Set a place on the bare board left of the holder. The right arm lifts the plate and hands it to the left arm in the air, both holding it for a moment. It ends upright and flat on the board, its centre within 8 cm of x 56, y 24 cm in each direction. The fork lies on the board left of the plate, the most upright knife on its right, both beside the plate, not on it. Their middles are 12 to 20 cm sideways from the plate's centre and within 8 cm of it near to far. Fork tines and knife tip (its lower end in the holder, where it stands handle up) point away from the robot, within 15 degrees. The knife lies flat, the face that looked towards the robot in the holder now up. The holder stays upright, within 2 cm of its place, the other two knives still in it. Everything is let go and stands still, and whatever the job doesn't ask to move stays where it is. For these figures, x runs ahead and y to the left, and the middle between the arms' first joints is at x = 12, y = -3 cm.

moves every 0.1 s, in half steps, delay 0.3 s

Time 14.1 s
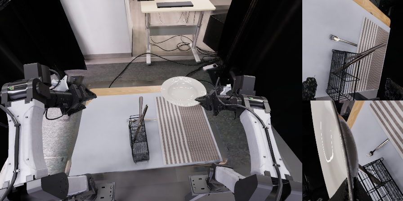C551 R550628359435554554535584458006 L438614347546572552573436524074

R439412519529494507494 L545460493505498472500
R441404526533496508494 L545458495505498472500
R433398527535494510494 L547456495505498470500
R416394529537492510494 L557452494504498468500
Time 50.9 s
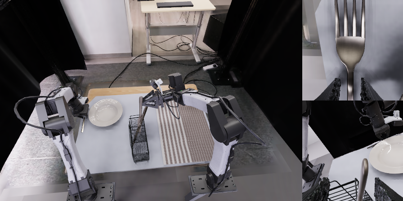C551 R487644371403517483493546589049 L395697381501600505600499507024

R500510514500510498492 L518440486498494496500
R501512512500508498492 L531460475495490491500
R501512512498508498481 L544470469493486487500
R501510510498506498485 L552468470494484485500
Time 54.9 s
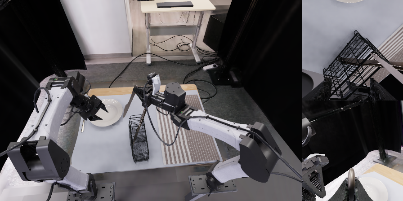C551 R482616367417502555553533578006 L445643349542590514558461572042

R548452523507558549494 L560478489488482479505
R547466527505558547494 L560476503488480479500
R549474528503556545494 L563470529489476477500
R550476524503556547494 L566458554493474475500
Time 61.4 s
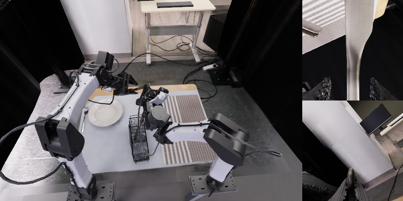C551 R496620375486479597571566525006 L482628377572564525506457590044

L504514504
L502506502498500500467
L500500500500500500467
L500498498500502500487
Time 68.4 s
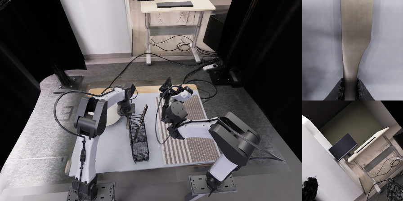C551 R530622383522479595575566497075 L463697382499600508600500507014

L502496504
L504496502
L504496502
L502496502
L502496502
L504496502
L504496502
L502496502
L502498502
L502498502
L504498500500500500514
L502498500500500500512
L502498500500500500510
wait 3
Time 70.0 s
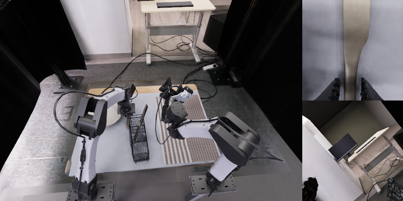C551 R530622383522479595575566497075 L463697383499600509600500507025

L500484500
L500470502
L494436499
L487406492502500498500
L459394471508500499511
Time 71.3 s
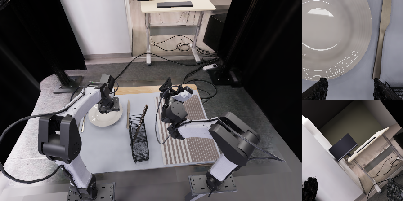C551 R530622383523479595575566497075 L447667373501596527599495513051

L420432457529512493511
L422434457529514493516
L424434455527516493511
L444450464521518492511
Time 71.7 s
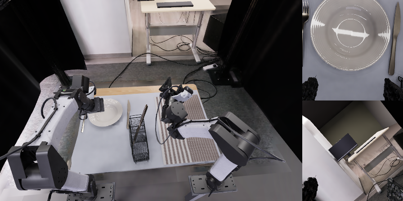C551 R530622383523479595575566497075 L427651363500589546598491516075

L465468470513520491506
L497486488507522493500
L510494499505520494500
L517496506503516494500
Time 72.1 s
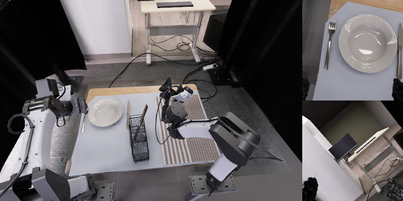C551 R530622383523479595575566497075 L412638356500580560598488517091

L513496506502514496500
L509496505502510496500
L509496505502510496500
L505496507502508498500
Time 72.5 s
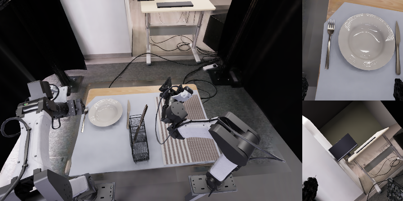C551 R530622383523479595575566497075 L411638354504580560598486512093

L504498504
L500500504
L498504502
L498504502
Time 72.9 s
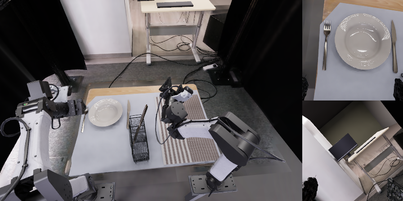C551 R530622383523479595575566497075 L412637354507579561599485508093

L498506502
L498506502
L500506502
L500504502
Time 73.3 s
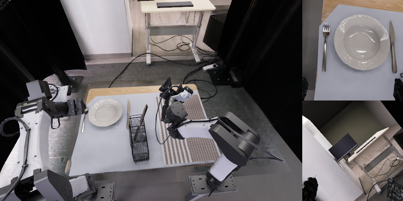C551 R530622383523479595575566497075 L412637354508578562599485507093

hold
hold
hold
hold
hold
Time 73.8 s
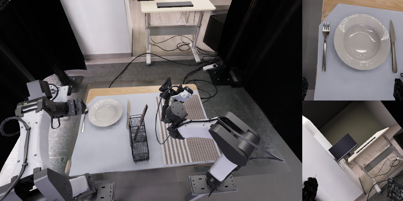C551 R530622383523479595575566497075 L412637355508579561599485507093

hold
hold
hold
hold
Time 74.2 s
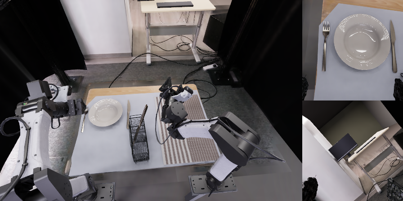C551 R530622383523479595575566497075 L412637355508579561599485507093

hold
hold
hold
hold
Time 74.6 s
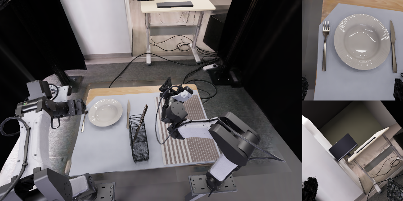C551 R530622383523479595575566497075 L412637355508579561599485507093

done
